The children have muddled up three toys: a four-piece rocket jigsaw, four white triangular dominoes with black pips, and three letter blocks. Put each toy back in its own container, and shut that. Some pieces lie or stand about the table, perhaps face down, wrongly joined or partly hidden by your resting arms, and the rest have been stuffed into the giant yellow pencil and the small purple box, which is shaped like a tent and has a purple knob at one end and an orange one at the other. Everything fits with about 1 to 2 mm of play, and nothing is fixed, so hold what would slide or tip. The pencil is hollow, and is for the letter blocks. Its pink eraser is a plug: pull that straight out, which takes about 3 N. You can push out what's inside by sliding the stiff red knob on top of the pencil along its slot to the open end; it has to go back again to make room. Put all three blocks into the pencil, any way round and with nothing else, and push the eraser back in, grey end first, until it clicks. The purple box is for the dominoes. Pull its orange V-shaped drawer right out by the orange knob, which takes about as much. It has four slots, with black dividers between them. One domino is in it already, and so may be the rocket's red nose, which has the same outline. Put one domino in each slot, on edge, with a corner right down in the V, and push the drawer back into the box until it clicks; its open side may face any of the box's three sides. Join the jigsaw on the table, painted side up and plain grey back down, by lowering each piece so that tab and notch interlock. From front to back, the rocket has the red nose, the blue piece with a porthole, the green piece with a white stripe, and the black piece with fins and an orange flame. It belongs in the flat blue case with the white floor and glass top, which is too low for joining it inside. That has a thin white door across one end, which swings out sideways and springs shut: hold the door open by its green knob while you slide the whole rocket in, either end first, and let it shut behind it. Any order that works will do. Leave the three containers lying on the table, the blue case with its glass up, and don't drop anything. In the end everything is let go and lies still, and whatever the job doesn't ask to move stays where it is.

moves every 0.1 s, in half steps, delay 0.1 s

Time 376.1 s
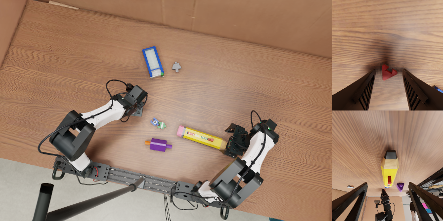C576 R562771285452587514470499405085 L463790324504597524599500484054

L503500500
hold
hold
hold
L501498501501500499469
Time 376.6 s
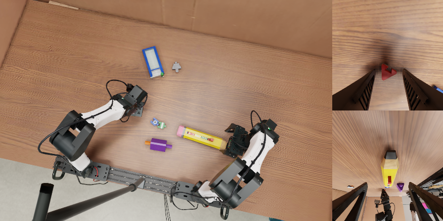C576 R562771285452587514470499405085 L464790323505597523599499483054

L501498501501500499469
L501500501500500500486
L500500500500500500494
L501498501500500500494
L501498501500500500494
L500478500500500500504
L500458500
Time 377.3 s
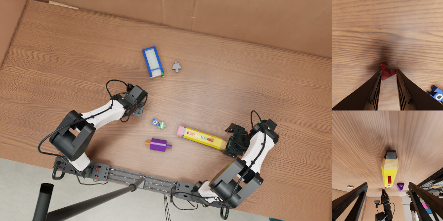C576 R562771285452587514470499405085 L464790323505597523599499483028

L513448510499518501500
L531440526500538500500
L548450534500564500500
L552470533496582504500
L551490526491594508500
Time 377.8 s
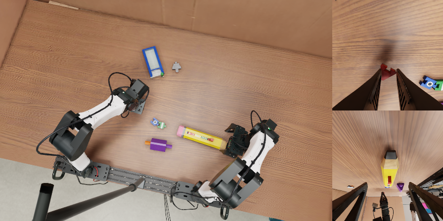C576 R562771285452587514470499405085 L466783325505598518594502465028

L548498523489600508500
L552494524490604504500
L555492527492606500500
L556494526494606497500
L555494524494606494500
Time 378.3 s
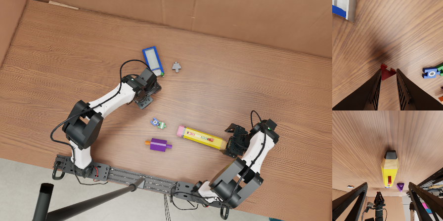C576 R562771285452587514470499405085 L473783331507600506557501418028

L555494522493606493500
L555494524494608489500
L558494524497608486500
L556494523496606484500
L558494522497606480500
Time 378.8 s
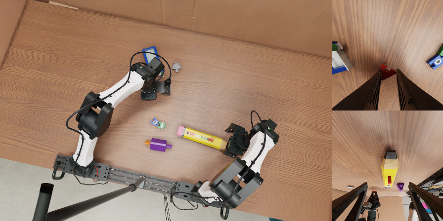C576 R562771285452587514470499405085 L482783338511599495497495400028

L558496522497606477500
L552504519497598477500
L548512517499588476500
L534528509500560480500
L521538502500536486500
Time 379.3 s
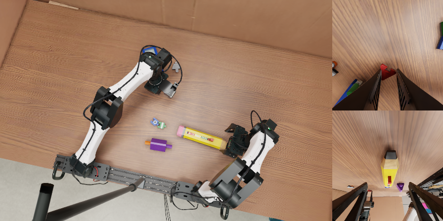C576 R562771285452587514470499405085 L490785345514598485441496419028

L513526496499518493500
L506518492496510496500
L503514489493506499500
L503510489494502497500
L503508489494502497500
